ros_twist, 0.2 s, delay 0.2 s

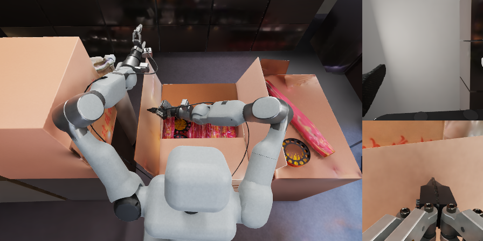R 481 235 956, 21 93 -29, 98 -22 0, 0. L 795 277 1198, 99 -9 9, 8 -1 -100, 100. Camera -105 34 1861, 51 2 -86, 6 -100 1

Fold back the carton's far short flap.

right_twist: {linear: {x: 0.000, y: -0.011, z: 0.009}, angular: {x: 0.01, y: -0.01, z: -0.02}}
right_gripper: {position: 0.000}
left_twist: {linear: {x: 0.000, y: 0.000, z: 0.000}, angular: {x: 0.00, y: 0.00, z: 0.00}}
left_gripper: {position: 0.100}
